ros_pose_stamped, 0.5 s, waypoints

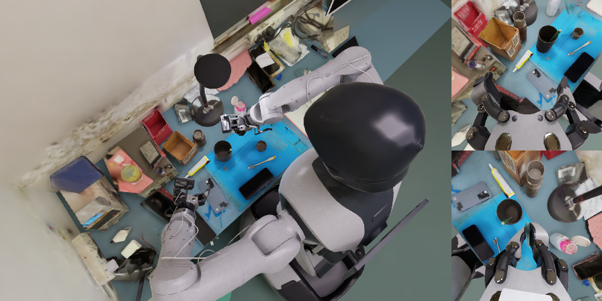R 416 45 182, 33 49 -81, 87 -49 5, 7. L 317 320 207, 55 -56 -62, -71 -70 0, 120. Camera 113 308 1296, 21 -16 -96, -62 -78 -1
right_pose: {position: {x: 0.4165, y: 0.0450, z: 0.1815}, orientation: {x: -0.817, y: -0.484, z: -0.281, w: 0.135}}
right_gripper: {position: 0.0066}
left_pose: {position: {x: 0.3174, y: 0.3200, z: 0.2071}, orientation: {x: 0.830, y: -0.347, z: 0.403, w: 0.168}}
left_gripper: {position: 0.1200}

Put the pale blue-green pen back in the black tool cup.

right_pose: {position: {x: 0.3973, y: 0.1293, z: 0.2260}, orientation: {x: -0.732, y: -0.444, z: -0.462, w: 0.231}}
right_gripper: {position: 0.0000}
left_pose: {position: {x: 0.3175, y: 0.3202, z: 0.2072}, orientation: {x: 0.830, y: -0.347, z: 0.403, w: 0.167}}
left_gripper: {position: 0.1206}
